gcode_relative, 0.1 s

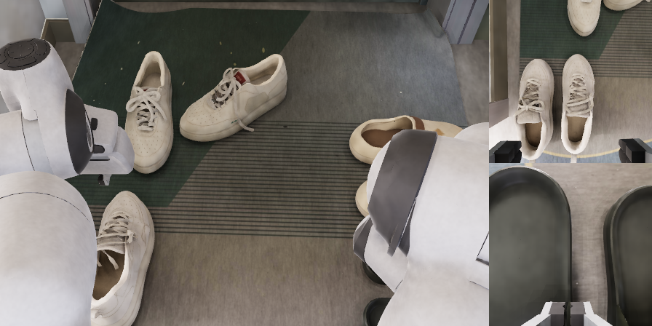R 261 -373 68, 1 1 -100, 100 -8 1, 4. L 364 239 314, 0 0 -100, 0 -100 0, 76. Camera -170 -31 1133, 57 0 -82, 0 -100 0

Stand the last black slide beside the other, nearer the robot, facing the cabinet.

T1 G91 G1 X0.3 Y0.6 Z-3.0 A0.0 B0.0 C0.0 S0.0
T2 G91 G1 X0.0 Y0.0 Z0.0 A0.0 B0.0 C0.0 S77.7
